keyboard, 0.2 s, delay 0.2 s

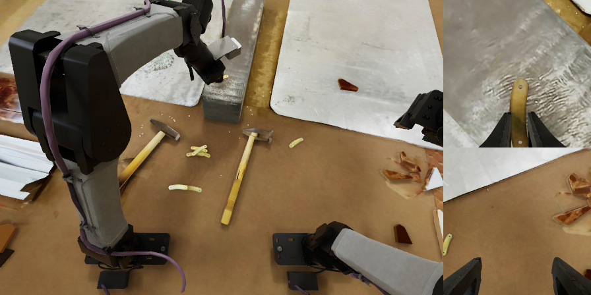R 409 352 191, 20 94 28, 82 0 -58, 54. L -12 441 421, 39 89 26, 54 1 -84, 12. Camera 562, 0 92 39, 100 0 0

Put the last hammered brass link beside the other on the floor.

L> d3 r7 s3 i1 x12
